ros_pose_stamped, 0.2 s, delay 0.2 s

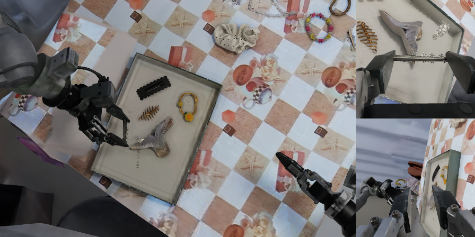R 297 -230 155, 50 85 -15, 21 -28 -94, 29. L 283 91 91, -16 -68 -71, -88 -23 42, 62. Camera 145 -57 1107, 19 4 -98, 23 -97 0
right_pose: {position: {x: 0.2970, y: -0.2298, z: 0.1549}, orientation: {x: -0.753, y: 0.076, z: -0.273, w: 0.594}}
right_gripper: {position: 0.0288}
left_pose: {position: {x: 0.2828, y: 0.0913, z: 0.0913}, orientation: {x: 0.773, y: -0.509, z: 0.129, w: 0.357}}
left_gripper: {position: 0.0622}

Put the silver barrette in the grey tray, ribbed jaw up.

right_pose: {position: {x: 0.2902, y: -0.2411, z: 0.1515}, orientation: {x: -0.760, y: 0.108, z: -0.259, w: 0.586}}
right_gripper: {position: 0.0293}
left_pose: {position: {x: 0.2654, y: 0.1005, z: 0.0720}, orientation: {x: 0.748, y: -0.604, z: 0.125, w: 0.247}}
left_gripper: {position: 0.0508}
